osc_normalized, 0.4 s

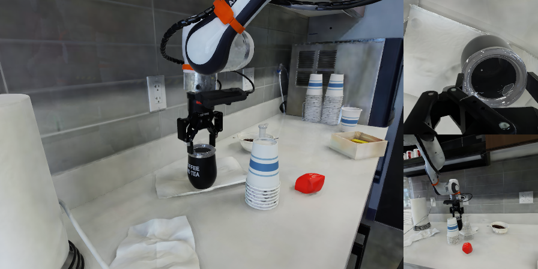R 590 152 123, 1 0 -100, 0 100 0, 77. Camera 86 534 373, 76 -58 -31, -61 -79 -2

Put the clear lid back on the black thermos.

[0.003, 0.002, 0.010, 0.002, -0.008, 0.000, -1.00]
